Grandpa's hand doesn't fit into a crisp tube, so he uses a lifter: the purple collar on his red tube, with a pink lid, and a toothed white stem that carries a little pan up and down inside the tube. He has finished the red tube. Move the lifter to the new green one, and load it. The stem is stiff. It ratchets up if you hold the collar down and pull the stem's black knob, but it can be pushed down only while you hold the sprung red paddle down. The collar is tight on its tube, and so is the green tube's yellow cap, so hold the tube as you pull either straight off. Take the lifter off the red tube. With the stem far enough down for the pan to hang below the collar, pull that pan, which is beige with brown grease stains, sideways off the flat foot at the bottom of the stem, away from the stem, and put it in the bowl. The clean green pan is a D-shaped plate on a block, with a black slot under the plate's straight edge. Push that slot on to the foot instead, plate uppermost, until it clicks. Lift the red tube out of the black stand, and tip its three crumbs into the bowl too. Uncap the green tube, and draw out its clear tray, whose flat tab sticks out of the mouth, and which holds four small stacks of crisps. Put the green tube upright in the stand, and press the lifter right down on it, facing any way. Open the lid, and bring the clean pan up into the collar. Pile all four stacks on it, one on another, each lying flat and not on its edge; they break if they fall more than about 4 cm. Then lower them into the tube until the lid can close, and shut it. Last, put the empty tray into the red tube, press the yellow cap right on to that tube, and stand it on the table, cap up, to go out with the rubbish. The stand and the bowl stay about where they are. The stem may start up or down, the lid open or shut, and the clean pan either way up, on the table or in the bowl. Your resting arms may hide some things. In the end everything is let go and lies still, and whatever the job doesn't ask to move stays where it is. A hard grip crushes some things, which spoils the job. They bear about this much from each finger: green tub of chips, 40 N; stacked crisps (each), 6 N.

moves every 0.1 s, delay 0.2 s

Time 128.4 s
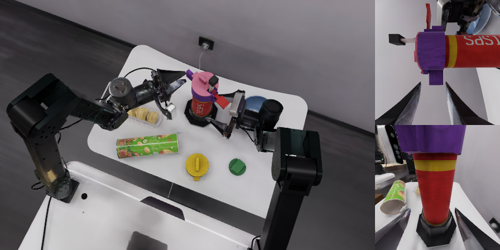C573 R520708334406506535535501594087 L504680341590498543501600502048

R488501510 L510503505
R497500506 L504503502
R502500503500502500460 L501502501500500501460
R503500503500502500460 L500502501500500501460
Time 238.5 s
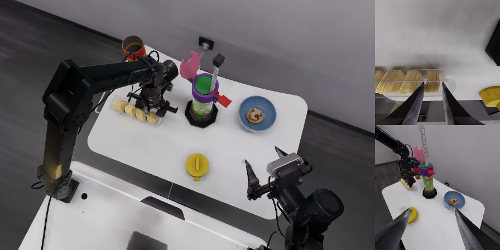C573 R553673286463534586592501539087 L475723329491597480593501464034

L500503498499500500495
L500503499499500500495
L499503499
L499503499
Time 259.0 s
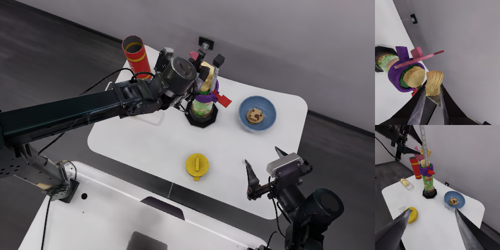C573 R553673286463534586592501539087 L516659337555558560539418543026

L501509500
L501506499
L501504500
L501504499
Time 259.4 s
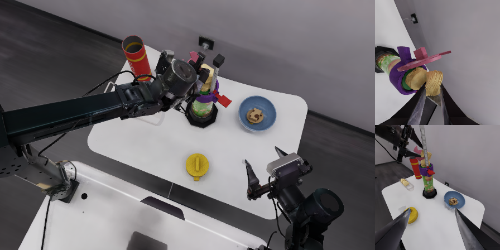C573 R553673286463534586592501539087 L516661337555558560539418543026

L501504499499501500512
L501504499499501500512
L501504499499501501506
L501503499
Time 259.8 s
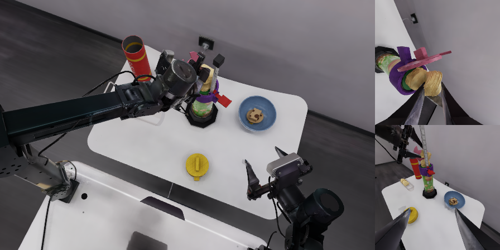C573 R553673286463534586592501539087 L516661337555558560538418543034

L501503499
L501504499
L500505499
L500505499
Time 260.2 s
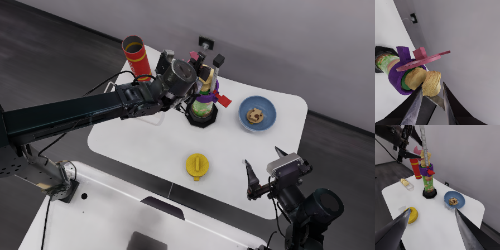C573 R553673286463534586592501539087 L516661337555557560538418543037

L501505499
L501504499
L497501495
L494498492
L492496489
L491495490
L485491485
L480486479
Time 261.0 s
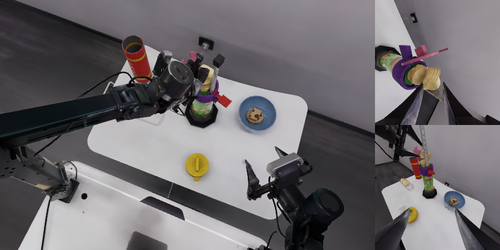C573 R553673286463534586592501539087 L514658334556557560539418542037

L476497480498505506500
L474512484497510511500
L472527487496514516500
L471530490496516517500
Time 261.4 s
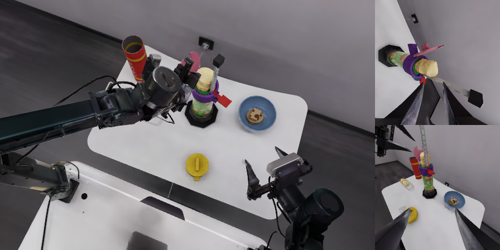C573 R553673286463534586592501539087 L507654328557559558542419541037

L481521493497511511500
L480521494497511510500
L476524494496513511500
L477522495496511510500
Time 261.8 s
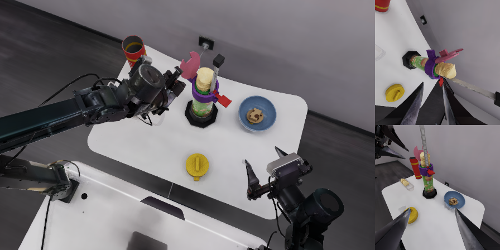C573 R553673286463534586592501539087 L498661325554569548560429536037

L477522494496511511500
L474525495496513512500
L477523496496511510500
L476524496496512511500
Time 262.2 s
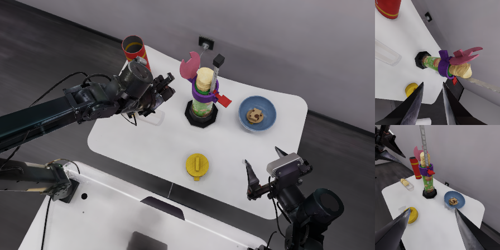C573 R553673286463534586592501539087 L490668325551577538573438529037

L473525496496514512500
L477522496496511510500
L478523496496512510500
L475526498495514512500
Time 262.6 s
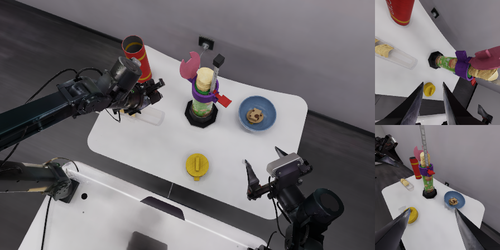C573 R553673286463534586592501539087 L481676326544584530583449521037

L479522498495511510500
L479524497495512511500
L476527499494514512500
L480523498495511510500
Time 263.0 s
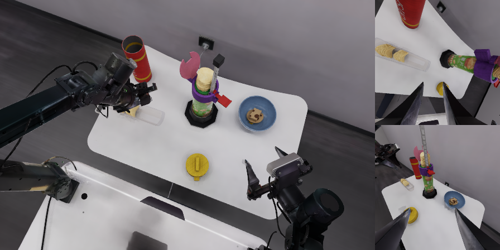C573 R553673286463534586592501539087 L473683327537590522591460510037

L482523498495512510500
L481526501494514512500
L477531505493516514500
L478529506494516514500
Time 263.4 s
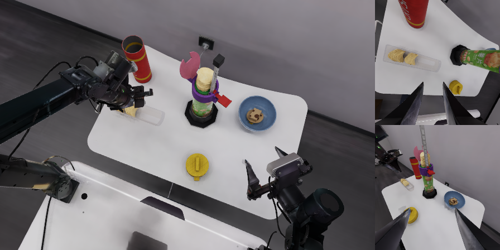C573 R553673286463534586592501539087 L466691328528595514596472497037

L485519502496511509500
L488517502496510509500
L489517504495510509500
L488519503495509510500
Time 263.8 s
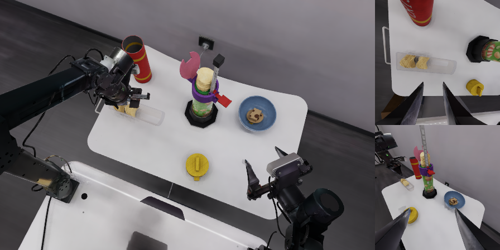C573 R553673286463534586592501539087 L461699331516599506597486482037

L490512500496506507500
L492510499496505506500
L493510500496505505500
L493511500496504505500
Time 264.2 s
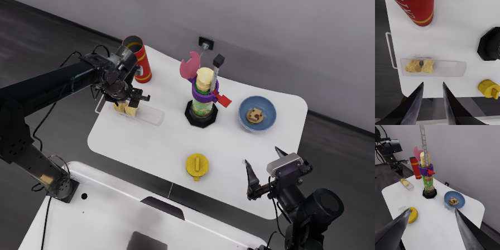C573 R553673286463534586592501539087 L458704334507600503596494473037

L493509499496504505500
L494508498496503505500
L493509498496503505500
L493509498496503505500
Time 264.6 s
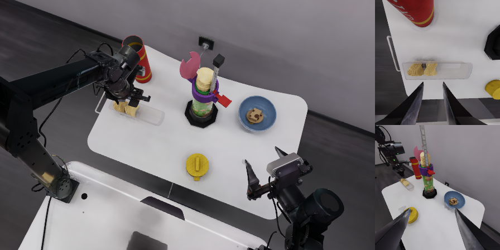C573 R553673286463534586592501539087 L457707336502600502594498467037

L494507497497502504500
L495504496497501503500
L496503495497500502500
L496503495497500501500
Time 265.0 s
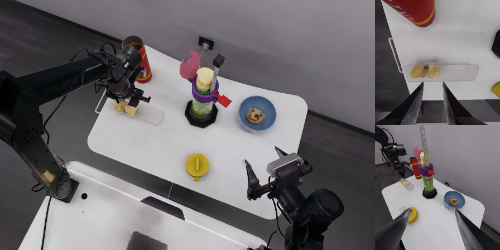C573 R553673286463534586592501539087 L456709337498600501593502464037

L496503494497500501500
L497503494497500501500
L497502495497499501500
L497502495497499501500
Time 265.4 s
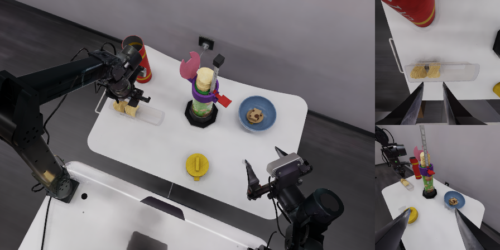C573 R553673286463534586592501539087 L456710337498600501593502463037

L497502495497499501500
L498502495497499501500
L497502495497499501500
L498502495
L498502496
L498502496
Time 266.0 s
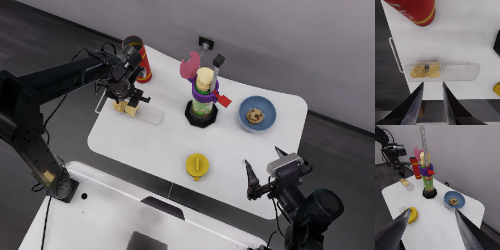C573 R553673286463534586592501539087 L456710337498600500593502463037

L498502496
L498502496
L498502496
L499501496
L500501497
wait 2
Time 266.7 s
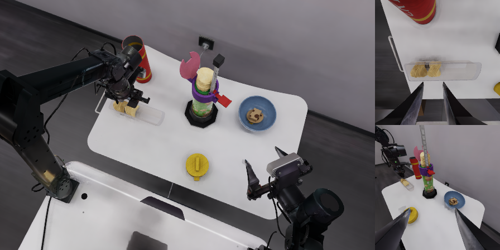C573 R553673286463534586592501539087 L455710336497600499593503463037

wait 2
L500512499
L500523499
L501523501
L502517503
L502513504
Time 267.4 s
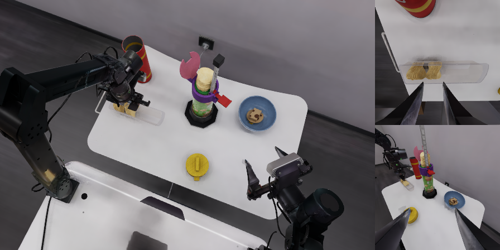C573 R553673286463534586592501539087 L455715335496600497593503463037

L502512503
L501513502
L501514502
L501509502
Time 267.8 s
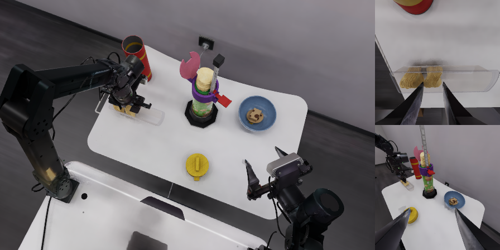C573 R553673286463534586592501539087 L455721335497600498593502464037

L501503503
L501500502501500499495
L501500501500500500495
L501500501500500500495
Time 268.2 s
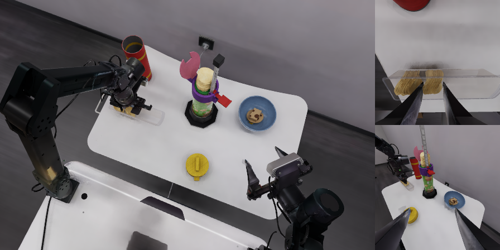C573 R553673286463534586592501539087 L455724335497600498593502464036

L501500501500500500495
L500500501501500500495
L500500501501500500495
hold
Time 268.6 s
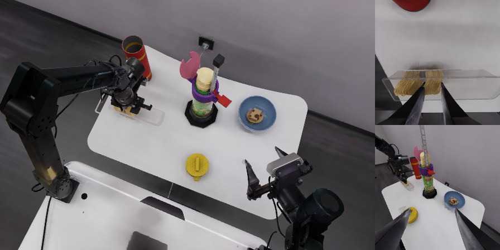C573 R553673286463534586592501539087 L455724335497600498593502464029

L501499502
L501499502
L501499502
L500485502
L500471502
L500461499501497497500
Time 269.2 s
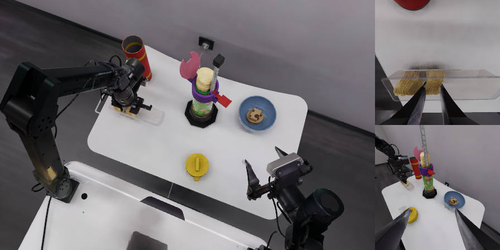C573 R553673286463534586592501539087 L455724335497600498593502464026

L499460494500495495500
L500465488500490491500
L502470485501486488500
L509472484501483486500
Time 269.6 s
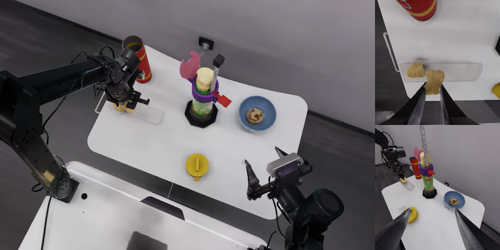C573 R553673286463534586592501539087 L455710335501600499595498468026

L515470485501482486500
L522467487502482485500
L526465487502483485500
L531464488502483485500
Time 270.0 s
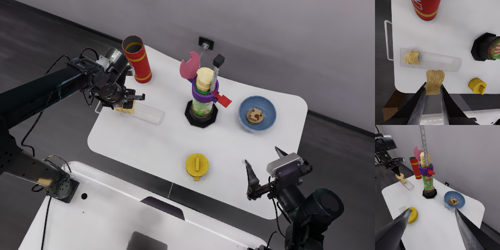C573 R553673286463534586592501539087 L458699329517598504598483488026

L534463490503482485500
L538460493504481484500
L540458496504481484500
L542458500505481485500
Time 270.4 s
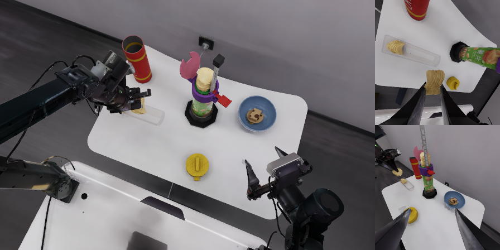C573 R553673286463534586592501539087 L469686324533594512594466507026

L542458501505481485500
L542458504505481484500
L542458506505480484500
L542460510506481484500
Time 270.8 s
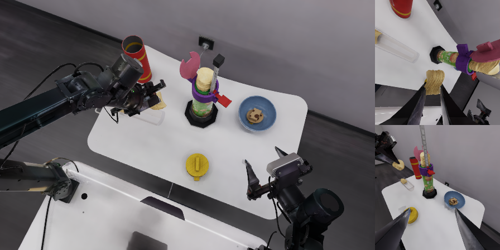C573 R553673286463534586592501539087 L484671322545586525583449525026

L541461512506481484500
L538463516506481484500
L536463518506481483500
L533465522507482483500
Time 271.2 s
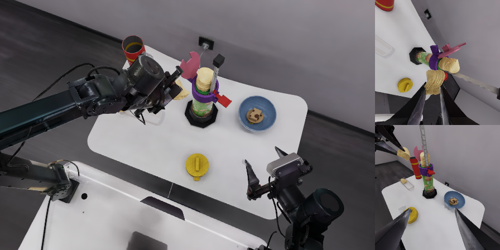C573 R553673286463534586592501539087 L499658324553575541565434538026

L531465524507482483500
L519476517505488488500
L507487508503494494500
L501492504502498497500
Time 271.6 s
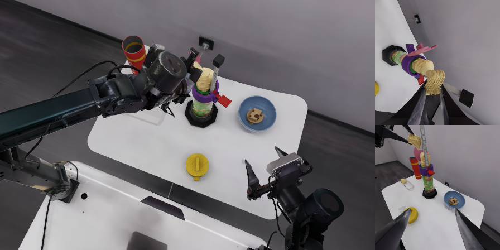C573 R553673286463534586592501539087 L511648330555562556544422544026

L502493503502499498500
L502493502
L502493502
L502493502
L501493502
L501494502
L501495502
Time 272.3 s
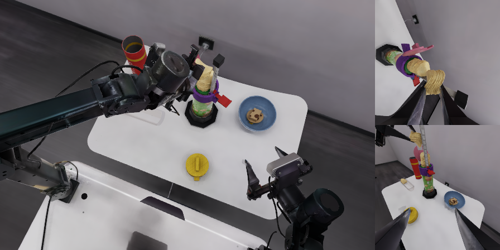C573 R553673286463534586592501539087 L511647331555560558541420545026

L501495502
L501495502
L501495502
L501495502
L501496502
L501496502
L501497501
L501497501
L501497501
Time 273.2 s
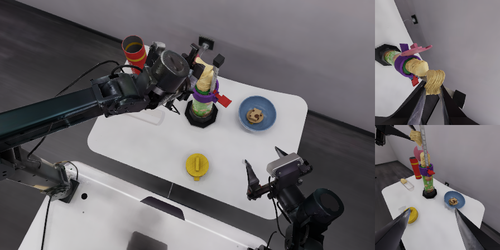C573 R553673286463534586592501539087 L511646331555559559540420544026

L500497501
L501497501
L501497501
L500497501
L500498501
L501498501
L501498501
L500498501
L504502504
L507507508
L509511510
L510511510
L509510508
L509510506
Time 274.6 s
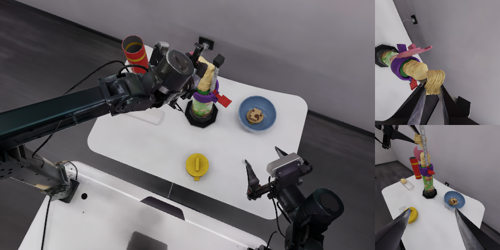C573 R553673286463534586592501539087 L514649334554559559539419544026

L506509504
L503508502
L502507501
L502506501
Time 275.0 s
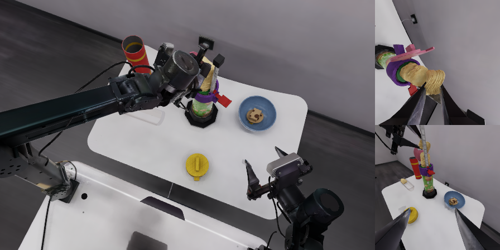C573 R553673286463534586592501539087 L516653336554559559539419544026

L502503500
L501502500
L500502499
hold
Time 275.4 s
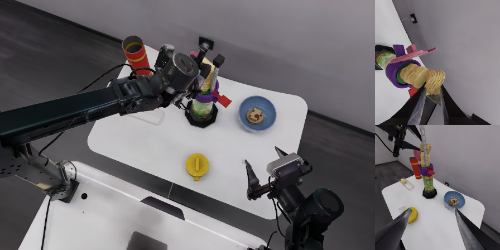C573 R553673286463534586592501539087 L516654336555558560538419544026

L500502499500501500512
L500502499500501501512
L500500499500501500507
L501499500
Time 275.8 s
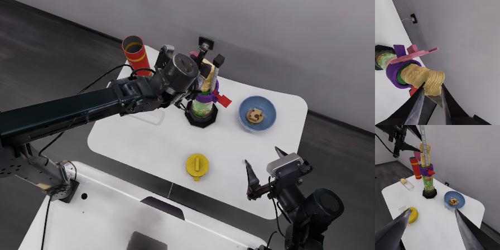C573 R553673286463534586592501539087 L516655336555559560539419544034

hold
hold
hold
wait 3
L497496496
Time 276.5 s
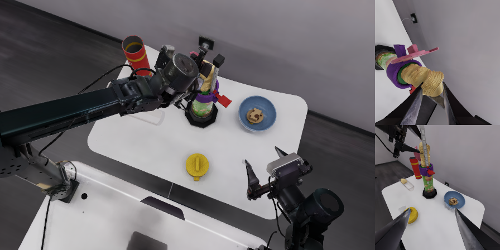C573 R553673286463534586592501539087 L516655336555559559539419544038

L494493493
L491491490
L490492490
L484489485
L478484479
